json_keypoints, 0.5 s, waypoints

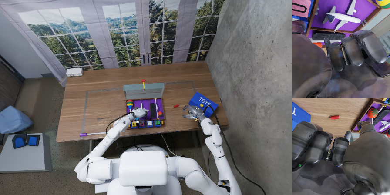R 426 -299 190, 12 40 -91, -96 29 0, 22, tips -43 -151 240, -40 -180 240, -15 -141 140, 8 -146 132, 23 -149 128. L 432 10 87, 17 -7 -98, 90 -39 19, 51, tips -67 131 234, -66 190 233, -27 144 136, -6 144 133, 13 147 129. Camera -112 -8 1353, 51 0 -86, 0 -100 0
{"right": {"points": [412.0, -347.1, 299.4, 446.7, -305.0, 190.4, 406.2, -292.8, 190.5], "thumb": [-42.9, -150.9, 240.0], "index": [-40.3, -179.9, 239.7], "middle": [-14.6, -140.6, 139.9], "ring": [8.3, -145.9, 132.0], "little": [23.1, -149.1, 128.3]}, "left": {"points": [411.1, 18.5, 205.2, 464.2, -4.2, 94.1, 399.9, 23.4, 80.6], "thumb": [-67.2, 130.6, 234.0], "index": [-66.4, 190.1, 233.4], "middle": [-27.3, 143.9, 136.2], "ring": [-5.5, 143.5, 133.5], "little": [13.2, 146.7, 129.0]}}

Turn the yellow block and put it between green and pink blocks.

{"right": {"points": [412.0, -347.1, 299.3, 447.8, -305.4, 190.4, 405.0, -292.4, 190.4], "thumb": [-42.7, -151.4, 239.8], "index": [-40.0, -179.1, 239.4]}, "left": {"points": [392.3, 142.4, 189.4, 430.5, 100.9, 78.0, 361.3, 96.7, 77.4], "thumb": [-67.1, 130.8, 234.0], "index": [-66.3, 189.9, 233.4], "ring": [-5.5, 143.6, 133.4], "little": [13.2, 146.7, 128.9]}}
